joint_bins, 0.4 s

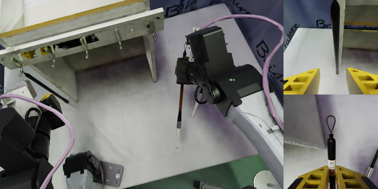R joints 32 85 74 -40 -1 23, 336 -17 199, 52 35 -78, 24 -93 -27, 8. L joints 28 23 48 -54 -7 -1, 153 333 259, 72 51 -48, 56 -83 -4, 32. Camera 60 -6 719, 31 17 -93, 20 -97 -11

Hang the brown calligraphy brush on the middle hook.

170 87 107 162 168 142 0 128 128 128 128 128 128 86
